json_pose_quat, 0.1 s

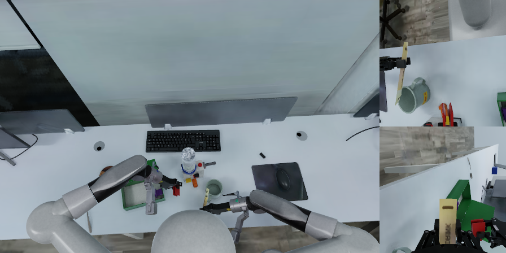R 242 -56 140, -3 87 -48, 14 48 86, 26. L 353 74 165, -9 -50 -86, 0 86 -50, 16. Camera 55 -5 1252, 50 0 -87, -4 -100 -2
{"right": {"position": [0.242, -0.056, 0.140], "rotation": [0.047, -0.054, -0.860, -0.505], "gripper": 0.026}, "left": {"position": [0.353, 0.074, 0.165], "rotation": [0.045, -0.011, -0.964, 0.260], "gripper": 0.016}}

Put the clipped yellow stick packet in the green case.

{"right": {"position": [0.231, -0.036, 0.144], "rotation": [0.058, -0.036, -0.861, -0.504], "gripper": 0.001}, "left": {"gripper": 0.000}}
